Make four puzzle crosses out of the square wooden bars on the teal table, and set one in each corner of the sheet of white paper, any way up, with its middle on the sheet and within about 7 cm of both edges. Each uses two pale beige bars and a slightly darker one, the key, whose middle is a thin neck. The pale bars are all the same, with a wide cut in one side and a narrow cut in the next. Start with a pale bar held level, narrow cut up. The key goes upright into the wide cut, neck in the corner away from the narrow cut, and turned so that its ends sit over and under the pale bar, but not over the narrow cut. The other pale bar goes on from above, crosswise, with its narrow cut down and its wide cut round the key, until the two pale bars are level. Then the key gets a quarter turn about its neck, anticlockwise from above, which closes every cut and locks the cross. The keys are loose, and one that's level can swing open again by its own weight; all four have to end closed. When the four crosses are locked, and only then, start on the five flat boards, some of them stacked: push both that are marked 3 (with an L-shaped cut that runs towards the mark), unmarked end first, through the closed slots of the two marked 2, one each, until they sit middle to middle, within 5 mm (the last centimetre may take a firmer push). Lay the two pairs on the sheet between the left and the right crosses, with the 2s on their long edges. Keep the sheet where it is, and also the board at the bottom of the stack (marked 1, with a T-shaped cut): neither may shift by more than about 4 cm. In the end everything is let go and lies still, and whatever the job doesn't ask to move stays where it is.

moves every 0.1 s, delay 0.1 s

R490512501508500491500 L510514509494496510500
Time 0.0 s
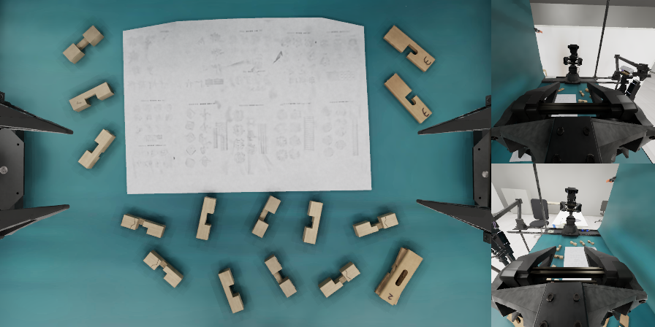C588 R543599253400505502502497600065 L458592254600492498498497400064

R480524503515500481500 L520528518488493519500
R471535502523496472500 L529542523481491529500
R467541501527493467500 L532548524476490533500
R470546497527487464476 L532551515470492534484
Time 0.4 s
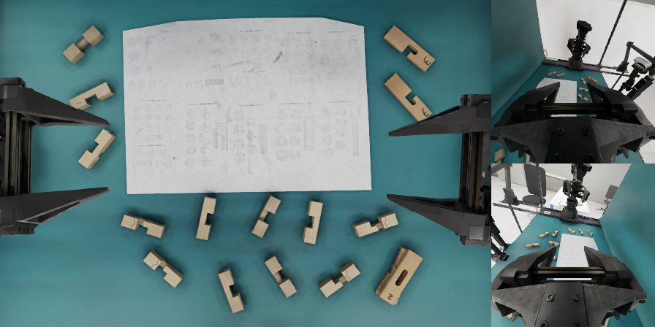C588 R536611254405531503495478597065 L465605258598520504508483402064

R474547494526482464476 L528546507469495530484
R484528495513488478487 L520527501476498519491
R488528491510486479500 L525520494469500515500
R488534488513480474500 L532520487461501515500
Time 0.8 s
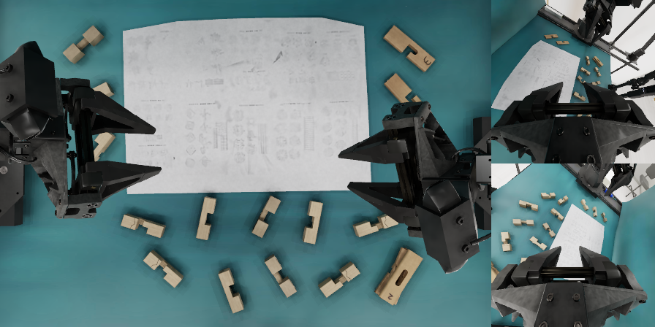C588 R530627252425566499464460584041 L473623259584555497523460411049

R490543483513471469500 L542512486455503511500
R493543480510468469500 L549501486453503505500
R498541477504466470500 L557485497452502495500
R502540475501464471500 L561473508452501487500
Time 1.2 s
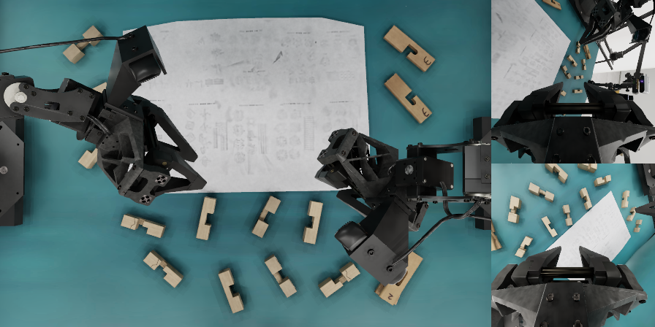C588 R528644247458590489424471558041 L487630253572558463530425441049

R503532476497467476500 L560463528457497478500
R504525478495470480500 L557457542461493473500
R501511487495483489500 L542460545472492474500
R498500493497493496500 L529465541481492477500
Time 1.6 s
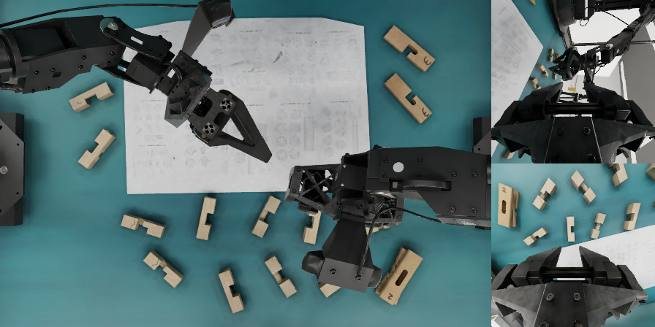C588 R530658239494597476403499523041 L507623260581520445516402487049

R495493498 L515473526491495485500
R495492499 L507478514496497491500
R496492499 L502481506500499494500
R496492499 L500482504501499494500
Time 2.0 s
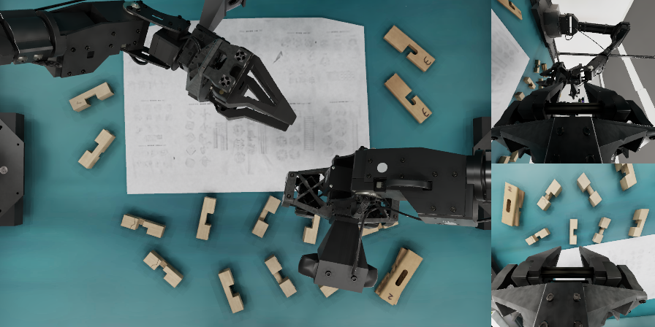C588 R530659238498597474402503519041 L513620267586503449505400502049

R496493500 L500483504501500495500
R497494500 L500483503501500495500
R498494500 L499485503502500496500
R499496501 L499489502501499497500
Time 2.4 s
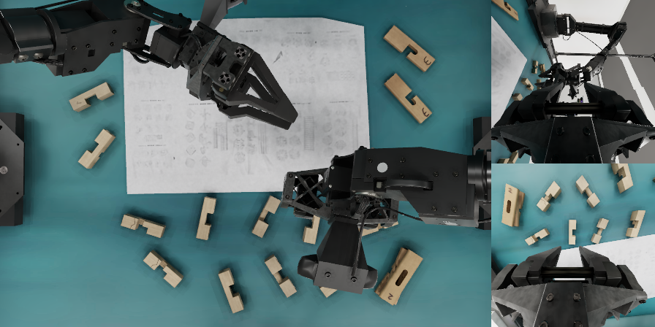C588 R530658238497596474402502519041 L513619268586501448503400502049

R499498501 L499489501501499497500
L499492500
L499496499
hold
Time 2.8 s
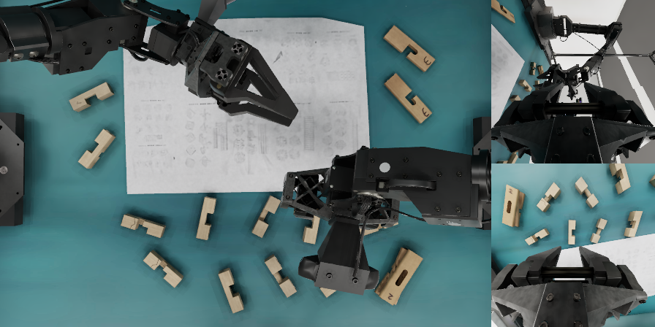C588 R529657238496596474402501519041 L513616268586500449500400501049

hold
hold
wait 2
R500512499500501500500
R501523497500503500500
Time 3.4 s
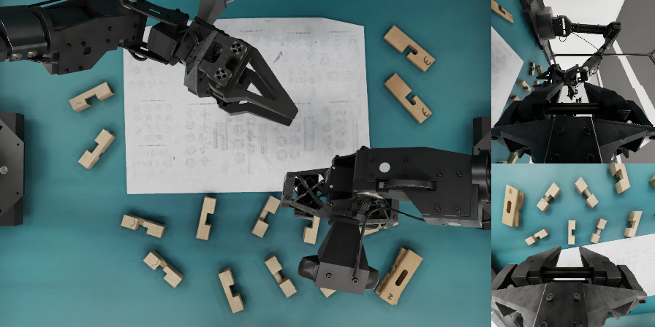C588 R529657238495596474402500519041 L513616268586499449500400501049

R503531497 L500502499
R507535497
R507533497 L500502500
R508531497
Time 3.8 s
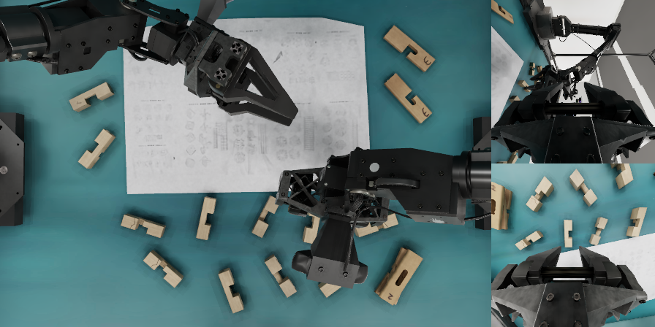C588 R527664238493596474402498522041 L513616268586499449500400501049

R508525497500499497500
R508519497500499497500
R509514497500499497500
R509511497500499497500
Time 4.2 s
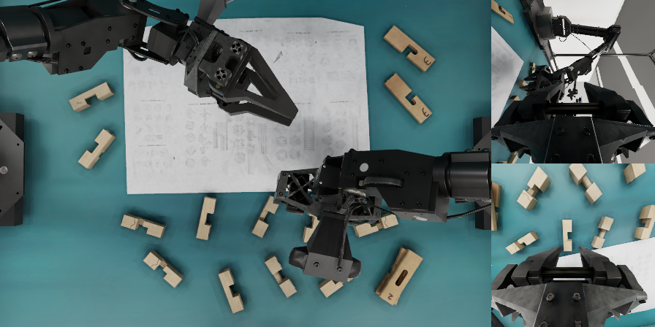C588 R527670238493596474402498522041 L513616268586499449500400501049

R509509497
R508508497
R509508497
R509508497
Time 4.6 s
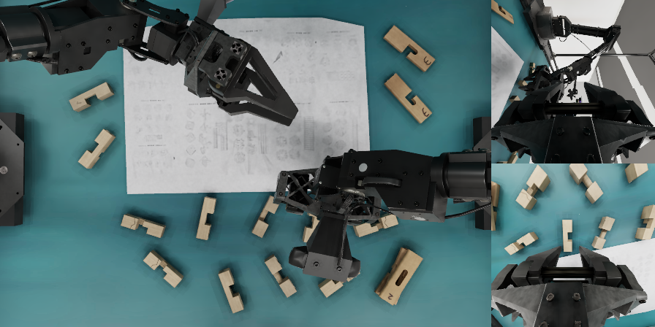C588 R528671238493596474402499522041 L513616268586499449500400501049

R507506498
R504503499
R502502500
hold
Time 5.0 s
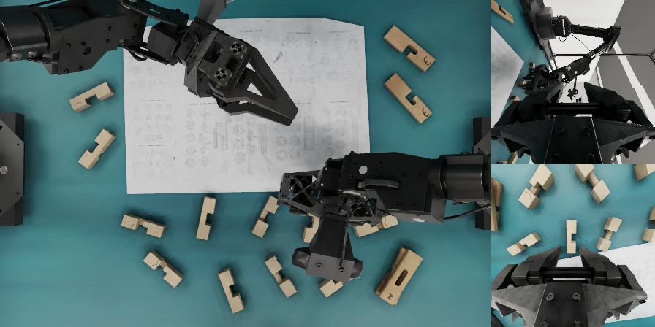C588 R529672237495596474402501521041 L513616268586499449500400501049

hold
R500500500500501500460
R500500500500501500460
R500500500500500500474
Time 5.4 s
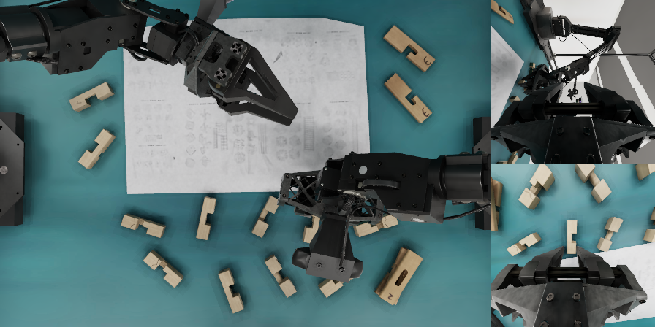C588 R530673237495596474402501521023 L513616268586499449500400501049

R499499500500500500482
R499499500500500500482
R499499500500500500482
R500479502500501500490
R500458503500502500490
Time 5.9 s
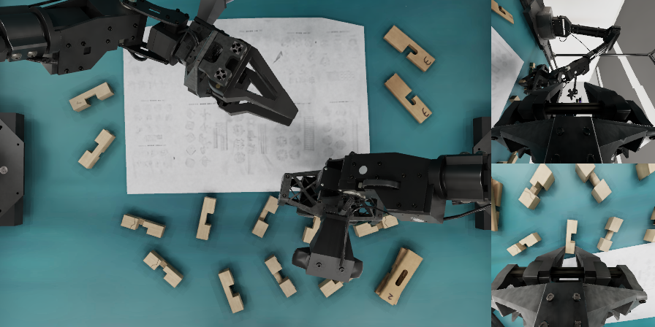C588 R530672237496596474402502521020 L513616268586499449500400501049

R505437517500513501490
R510427532501523502490
R518428547501534502490
R526434555501541501490
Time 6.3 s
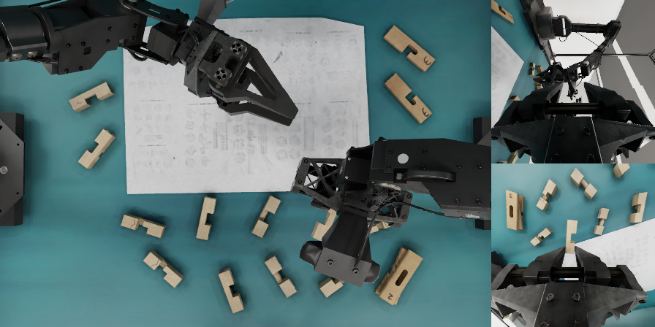C588 R533653242493597475408503539020 L513616268586499449500400501049

R521438558501545500490
R512439558501547500490
R495438557502545502490
R484436556502543504490
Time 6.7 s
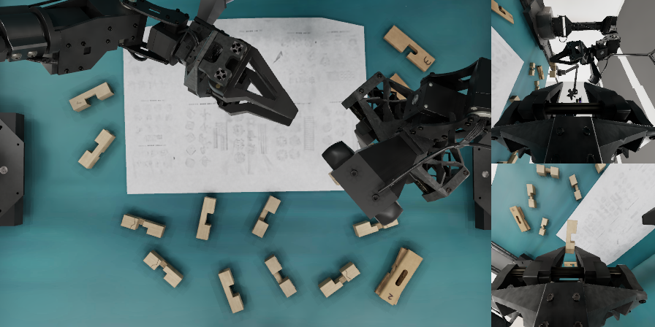C588 R541633261483597483442504581020 L513616268586499449500400501049

R475452539502530504490
R471467523502518504490
R478484510501508502490
R487491504501503502490
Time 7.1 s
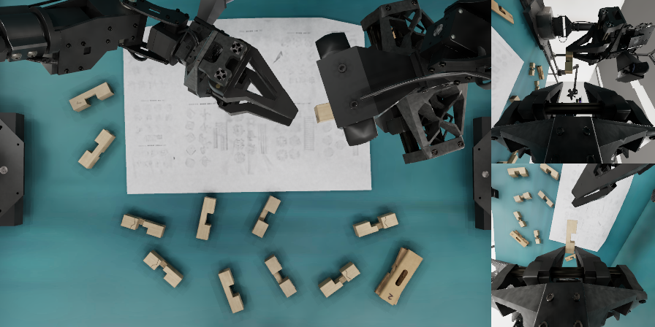C588 R534618273477597492474502597019 L513616268586499449500400501049

R493494502
R495495502
R495495502
R495495502
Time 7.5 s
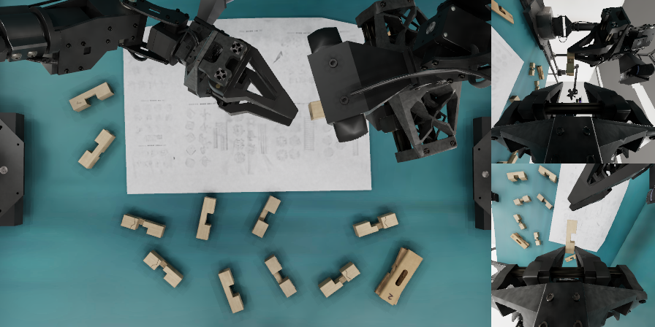C588 R533618273477597492474502597019 L513616268586499449500400501049

R496496502
R497498501
R499499501
hold
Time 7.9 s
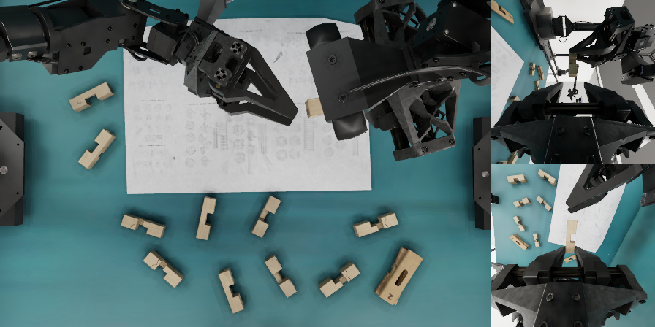C588 R532617273475597493475501597019 L513616268586499449500400501049

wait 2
R496499501498497499490
R493497502497494499490
R490498501497495499490
R489498501
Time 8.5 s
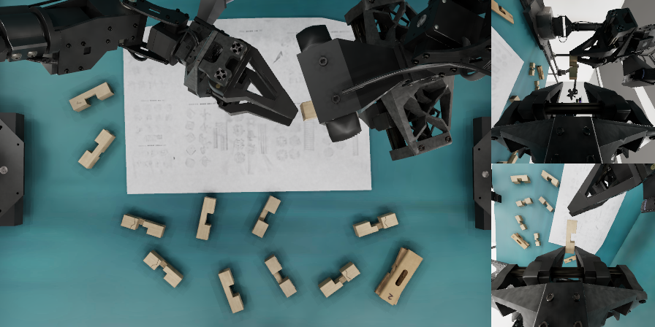C588 R530617273476597490470503595019 L513616268586499449500400501049

R489500499
R488499497
R489499496
R489500496
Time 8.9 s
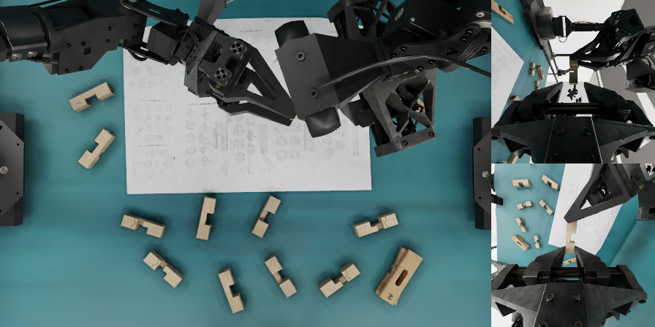C588 R526616273477597489470504595019 L513616268586499449500400501049

R491500497
R493500497
R496499498
R498499499
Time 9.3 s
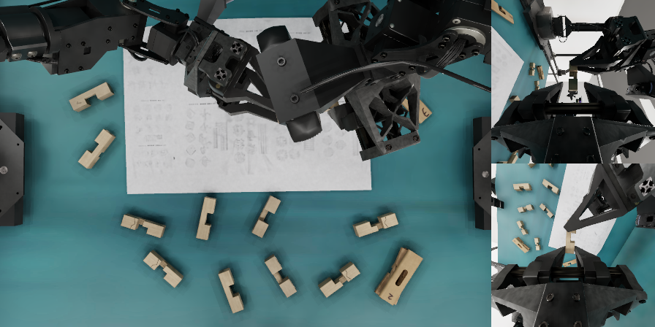C588 R523617273477597488470504595019 L513616268586499449500400501049

L499500500500501500460
L500500500500500500460
R501498499 L500501500500500500464
L500500501500500500482
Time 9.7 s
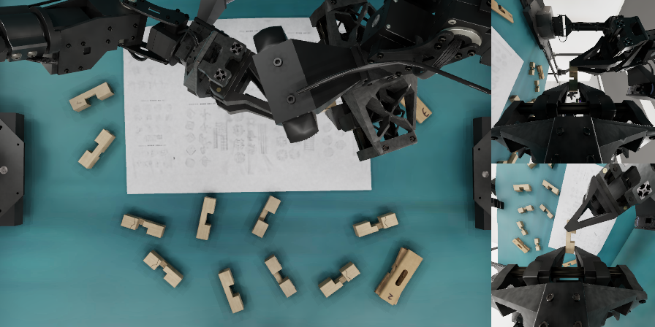C588 R522617273477597489470504595019 L513616268586499449500400501019

L500500500500500500482
L500500501500500500482
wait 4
R500499500500500500518
R500499500500500500518
R500500500500500501514
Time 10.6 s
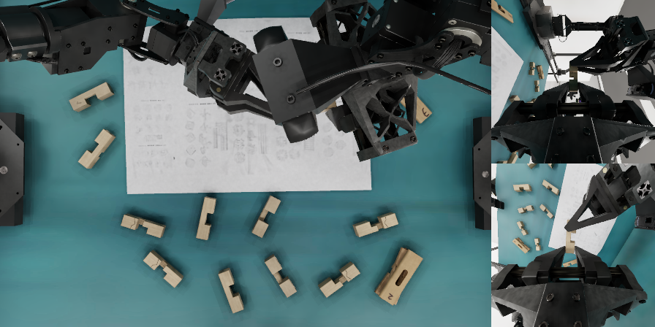C588 R523616272477597488469504595034 L513616268586499449500400501019

hold
hold
hold
hold
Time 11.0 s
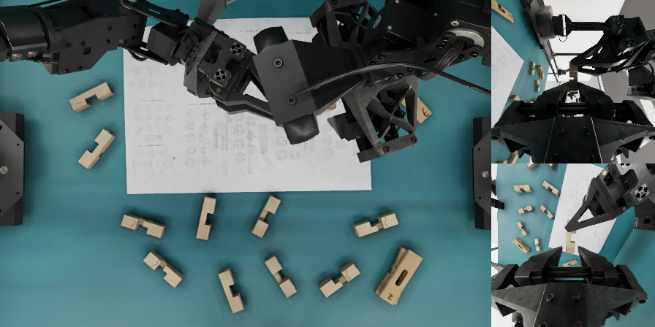C588 R522616272476596489470503595036 L513616268586499449500400501019

R510494503 L512518501505494508490
R519488506 L524537501511487515490
R522485508 L530558501518481525490
R522486509 L530570498522478530490
R515493505 L517571500526477533490
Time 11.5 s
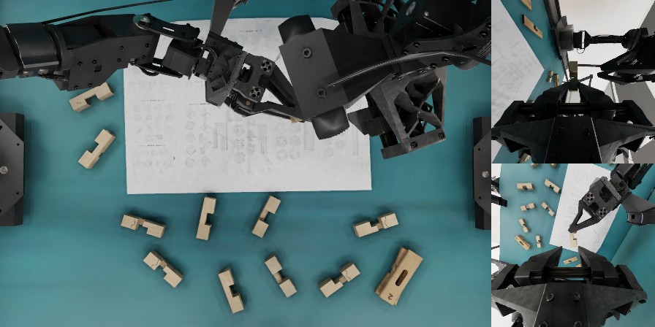C588 R528611273475596489469503595036 L521634270591530471527405486019

R508499504 L504568501528477535490
R503503502 L487558504529478535490
R502503502 L475550505530478535490
R502503502 L461537503531480536490
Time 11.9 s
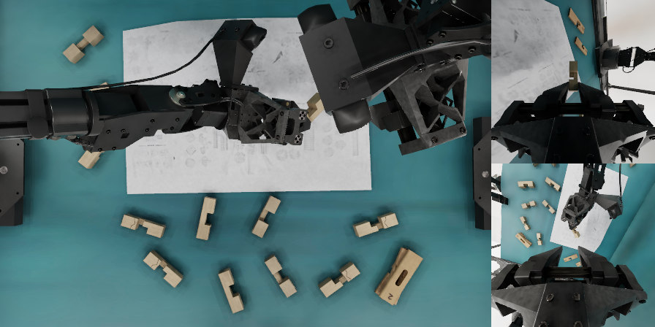C588 R529609274475596489469503595036 L520654271576565507564428472019

R502503502 L451528501531480537490
R501503502 L441515497532481536490
R500502501 L435506494533482536490
L448511493526487528490
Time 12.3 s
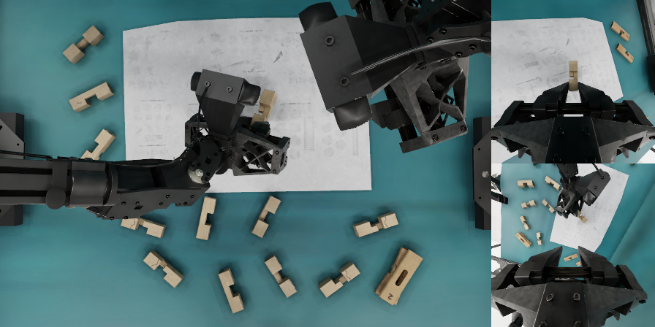C588 R530610274476596489470504595036 L503664272537579549592474472019

L463520494518491519490
L481519498510496509490
L492513501506499504490
L498506501503501501490
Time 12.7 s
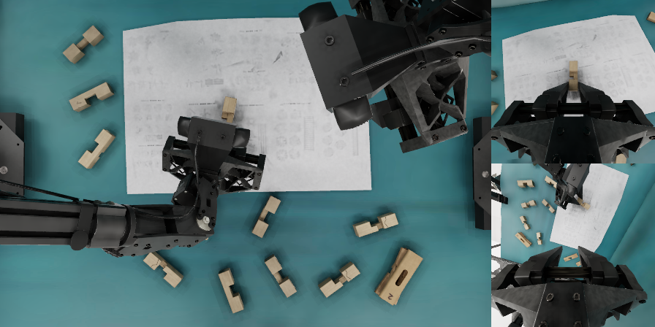C588 R530610274476596489470504595036 L491671271515573567598499479019

L498505501
L500504500
L499503501
L499502500
